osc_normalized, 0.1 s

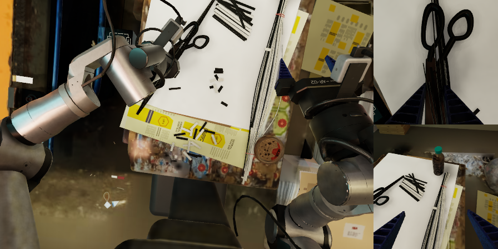R 443 -211 215, 81 13 -57, 16 -99 0, 103. L 455 118 39, 35 -23 -91, -53 -85 0, 30. Camera 312 51 700, -9 -1 -100, 10 -99 0

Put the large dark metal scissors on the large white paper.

[0.000, 0.000, 0.000, 0.000, 0.000, 0.000, -1.00, 0.010, 0.000, -0.017, 0.000, 0.000, -0.003, 1.00]
